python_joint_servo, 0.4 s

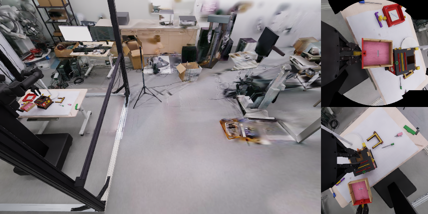R joints -97 -20 109 -91 41 -63 44, 354 -33 221, 0 0 -100, -78 62 0, 22. L joints -24 70 -91 -145 78 21 65, 148 138 122, 36 -16 -92, -42 -91 0, 16. Camera -1253 -1711 1713, 67 -1 -74, -2 -100 0
right.servo_j([-1.689, -0.354, 1.906, -1.594, 0.711, -1.094, 0.772])
right.gripper.move(0.022)
left.servo_j([-0.426, 1.221, -1.595, -2.533, 1.363, 0.360, 1.128])
left.gripper.move(0.016)

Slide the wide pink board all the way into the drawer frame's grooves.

right.servo_j([-1.691, -0.357, 1.908, -1.598, 0.709, -1.090, 0.784])
left.servo_j([-0.297, 1.102, -1.527, -2.315, 1.310, 0.285, 1.072])
left.gripper.move(0.000)
